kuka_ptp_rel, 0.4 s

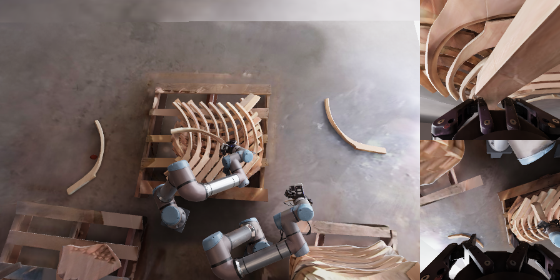R joints 44 -126 112 -94 -71 -41, 372 -372 619, 44 2 -90, 3 100 3, 87. L joints 46 -65 101 -110 -50 -116, 595 156 312, 29 62 -73, -91 41 -2, 39. Camera -1 -15 2353, 28 13 -95, 35 -94 -3

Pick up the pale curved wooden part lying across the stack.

L: PTP_REL {A1 0.05, A2 2.99, A3 0.87, A4 -3.89, A5 -0.26, A6 0.13}
L: GRIP(0.0)
